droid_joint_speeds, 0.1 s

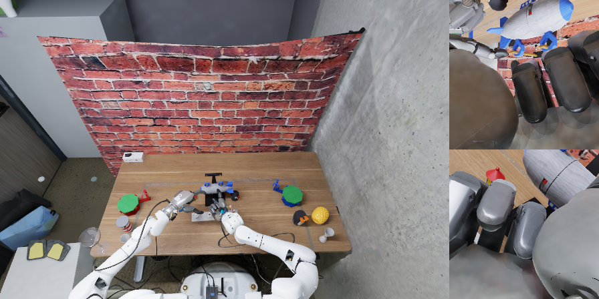R joints -19 -40 -71 -117 131 36 -48, 593 18 157, 79 60 15, 3 -27 96, 85, tips -80 -115 229, -75 -221 227, -30 -140 134, -6 -137 140, 10 -146 127. L joints 48 64 29 -119 13 -1 1, 517 87 205, 11 -57 -81, 98 -9 20, 90, tips -73 120 218, -75 229 216, -28 153 120, -7 157 116, 12 162 110. Camera -71 -41 1339, 65 0 -76, -2 -100 -1

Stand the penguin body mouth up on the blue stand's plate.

[-0.62, 0.15, 0.82, -0.39, 0.74, 0.69, 0.40, 0.07, 0.000, 0.000, 0.000, 0.000, 0.000, 0.000, 0.000, 0.000, 0.000, 0.000, 0.000, 0.000, 0.000, 0.000, 0.000, 0.00, 0.00, 0.00, 0.00, 0.00, 0.00, 0.00, 0.03, 0.000, 0.000, 0.000, 0.000, 0.000, 0.000, 0.000, 0.000, 0.000, 0.000, 0.000, 0.000, 0.000, 0.000, 0.000]
